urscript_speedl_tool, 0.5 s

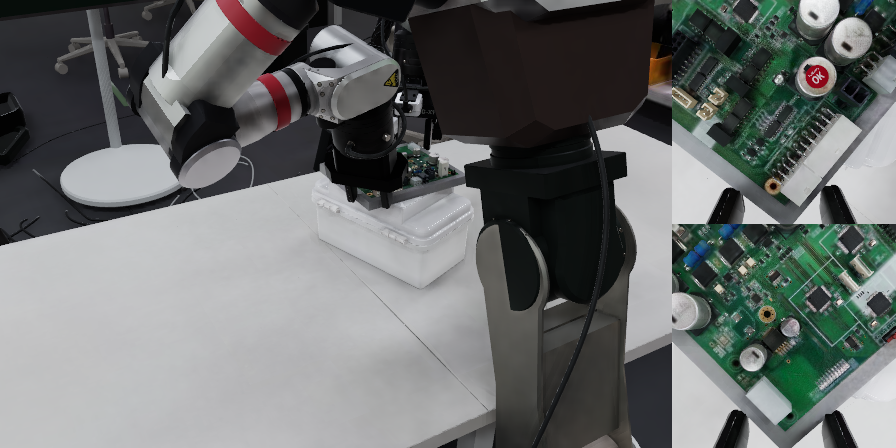R 136 536 1180, -6 96 -26, -97 1 24, 45. L 52 533 967, 11 95 28, 94 -1 -34, 44. Camera 691, 0 52 86, 100 0 0

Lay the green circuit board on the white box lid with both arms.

speedl(in_tool([-0.013, -0.002, -0.027, 0.01, 0.01, 0.00]), a=5) # right
rq_move(27) # right
speedl(in_tool([-0.007, -0.001, -0.028, 0.01, -0.01, 0.01]), a=5) # left
rq_move(26) # left
